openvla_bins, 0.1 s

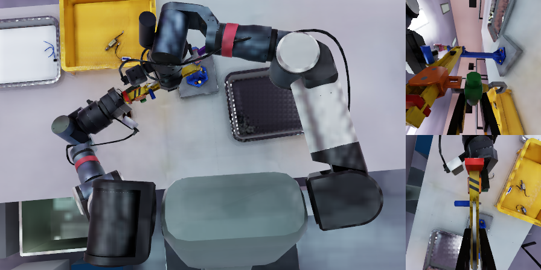R -115 -167 905, -20 20 96, -43 -90 10, 9. L -211 -148 1012, 82 -57 4, 3 11 99, 20. Camera 1138, 0 -11 -99

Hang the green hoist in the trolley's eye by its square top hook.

128 128 128 128 128 128 51 128 129 128 128 128 128 0
